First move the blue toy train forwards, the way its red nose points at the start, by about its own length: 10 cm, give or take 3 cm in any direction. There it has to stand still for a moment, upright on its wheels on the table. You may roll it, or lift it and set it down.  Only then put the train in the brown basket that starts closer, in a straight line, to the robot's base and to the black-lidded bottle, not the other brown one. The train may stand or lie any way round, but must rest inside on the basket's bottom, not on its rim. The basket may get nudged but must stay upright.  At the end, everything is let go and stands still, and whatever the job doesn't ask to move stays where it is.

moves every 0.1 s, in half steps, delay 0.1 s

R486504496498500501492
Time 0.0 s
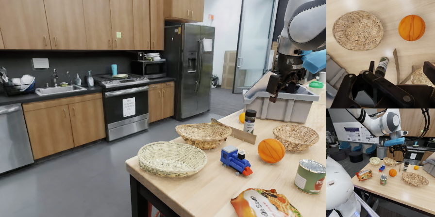C518 R606544412514595528414526457088e627458280

R474508491496498501492
R438518477491498505494
R406528467485498507500
R375538455480498510500
R357542450476496512500
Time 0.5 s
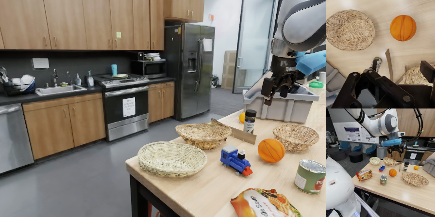C518 R595548408511597524414521453080e626458282

R353552452474496512500
R353558454472498511500
R370572461474498510500
R385580469476498510500
R416582480480500508500
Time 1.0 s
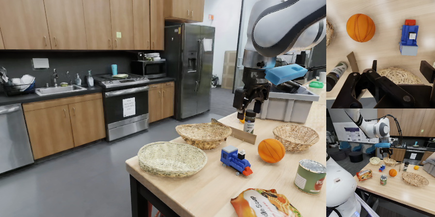C518 R570560398504600509415508447080e622457291

R439580492483500507500
R463562501487502506500
R475546506492500507500
R482522510495500506500
R486508509
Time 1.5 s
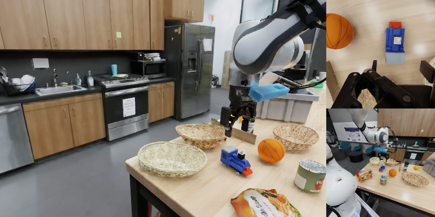C518 R563572395502600500415502447080e617457300

R488498508
R490494507
R490494507
R490496507
R491496505
R491498505
R491498505
R491498505
R491498505
R491498505
R491498505
